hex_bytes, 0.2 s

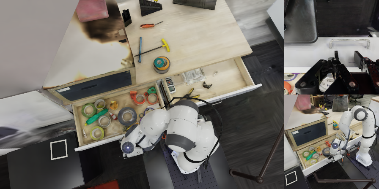R -96 1332 66, -6 97 22, -96 1 -28, 40. Camera 1269, 0 96 29, 100 0 0

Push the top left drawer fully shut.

6DD7F58457F97A77FD8B1
